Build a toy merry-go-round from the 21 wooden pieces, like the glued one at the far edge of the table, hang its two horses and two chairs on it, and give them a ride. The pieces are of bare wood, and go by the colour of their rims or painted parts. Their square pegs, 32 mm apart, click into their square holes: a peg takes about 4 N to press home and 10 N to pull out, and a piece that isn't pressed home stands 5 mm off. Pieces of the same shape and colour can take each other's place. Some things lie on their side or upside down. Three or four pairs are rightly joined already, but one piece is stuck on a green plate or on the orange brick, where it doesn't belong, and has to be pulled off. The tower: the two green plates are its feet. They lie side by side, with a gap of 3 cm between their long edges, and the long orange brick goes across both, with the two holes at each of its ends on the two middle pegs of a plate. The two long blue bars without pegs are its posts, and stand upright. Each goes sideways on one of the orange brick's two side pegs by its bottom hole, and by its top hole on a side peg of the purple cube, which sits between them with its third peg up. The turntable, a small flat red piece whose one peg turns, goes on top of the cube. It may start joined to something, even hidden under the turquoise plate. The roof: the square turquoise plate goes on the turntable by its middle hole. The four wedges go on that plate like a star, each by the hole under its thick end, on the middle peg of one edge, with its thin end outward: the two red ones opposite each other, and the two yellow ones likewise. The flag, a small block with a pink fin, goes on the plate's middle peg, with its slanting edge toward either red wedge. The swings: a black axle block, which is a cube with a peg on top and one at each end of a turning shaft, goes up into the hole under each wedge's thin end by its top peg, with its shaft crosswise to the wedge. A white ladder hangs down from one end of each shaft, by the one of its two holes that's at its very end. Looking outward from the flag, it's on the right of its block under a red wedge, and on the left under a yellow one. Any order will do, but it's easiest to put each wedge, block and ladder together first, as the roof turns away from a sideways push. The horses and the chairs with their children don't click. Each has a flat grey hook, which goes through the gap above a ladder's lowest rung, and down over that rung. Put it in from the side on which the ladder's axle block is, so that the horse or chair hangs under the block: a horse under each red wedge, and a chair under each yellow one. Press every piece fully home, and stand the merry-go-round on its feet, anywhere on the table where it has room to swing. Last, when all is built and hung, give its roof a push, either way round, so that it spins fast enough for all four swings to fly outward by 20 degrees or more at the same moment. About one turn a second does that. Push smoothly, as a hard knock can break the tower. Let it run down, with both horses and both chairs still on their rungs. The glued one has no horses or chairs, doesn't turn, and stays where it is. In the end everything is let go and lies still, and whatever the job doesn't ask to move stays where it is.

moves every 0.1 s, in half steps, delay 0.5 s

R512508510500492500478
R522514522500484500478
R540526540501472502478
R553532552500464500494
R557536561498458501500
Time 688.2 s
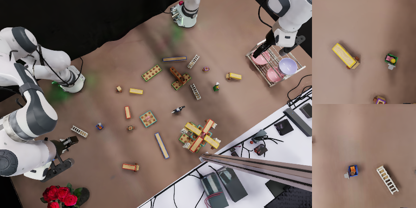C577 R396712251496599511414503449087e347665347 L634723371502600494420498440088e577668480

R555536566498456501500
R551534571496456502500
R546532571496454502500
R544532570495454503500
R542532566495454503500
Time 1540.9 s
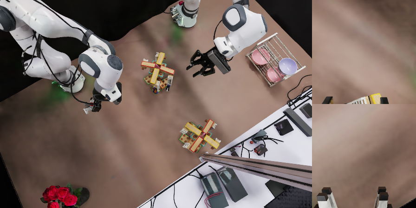C577 R411742303451581467512468406060e347668393 L538714341431568473430450551048e573668479

R504502500
hold
hold
R527490509498484501490
R552480519496470504490
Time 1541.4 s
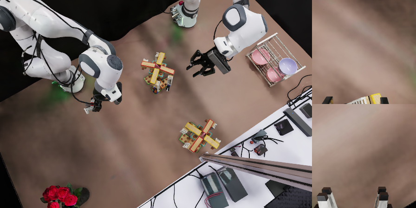C577 R412742304452582467511469406060e347668393 L538714341431568473430450551048e573668479

R575472530494458505490
R586464533489452510490
R590460529487450511490
R590460520485450510490
R593464516485450510490
R594468513485450510490
R597472512487448509490
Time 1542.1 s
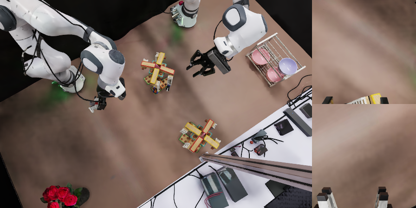C577 R419741307457582462523469408060e347668394 L538714341431568473430450551048e573668479

R603478513487448509490
R605482513487448506490
R607486513487450506490
R610490514489450505490
R612492513489450505490
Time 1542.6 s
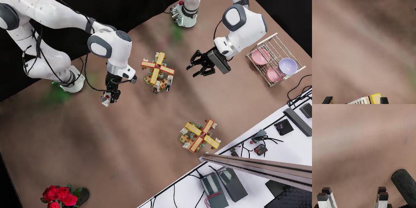C577 R435735313469577444551463422060e346669395 L538714340431568473430450551048e573668479

R614496514490448503490
R614498514490448503490
R614500514489448501490
R614504517489448501490
R614508517489448501490
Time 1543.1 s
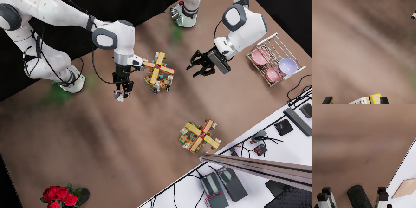C577 R452732316487570430573459446060e346668395 L538714340432567473430450551048e573668479

R612512518491448500490
R612514518490450498490
R612514518490450498490
R614516517492448497490
R614516519494448496490
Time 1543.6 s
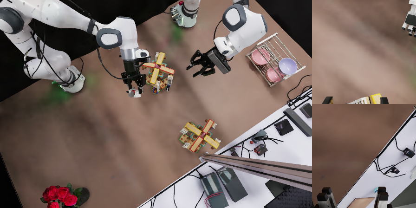C577 R471731319510565424586456474060e348667391 L538714340432567473430450551048e573668479

R614514519494448496490
R613512520495450494490
R591506517499462494490
R585504518503468492490
R580500518504470491490
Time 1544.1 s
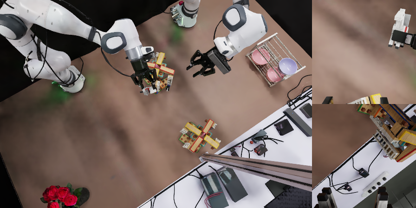C577 R489732322535558426589454505060e351666384 L538714340431567472430450551048e573668479

R578498521504472489490
R568498520506476490490
R560500517506480490490
R555498517506482490490
R551496517504484491490
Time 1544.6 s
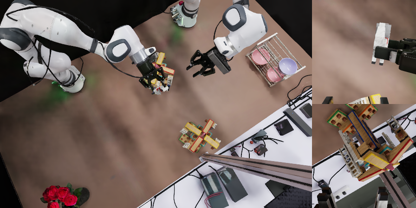C577 R503734324552554434584455530060e356665372 L538714340431567472430450551048e573668479

R548496521504484491490
R542496521504486491490
R542498521504486491490
R543498519504486491490
R540498518504488491490
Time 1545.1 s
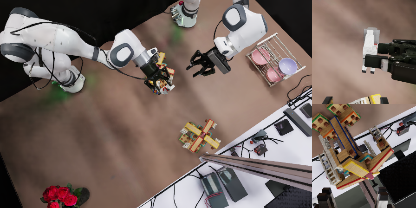C577 R510734325561553441579455541060e359666360 L538714340431567472430450551048e573668479

R535498516507492492490
R530500512507494492490
R526498512505494493490
R526498512505494493490
R524498513505496493490
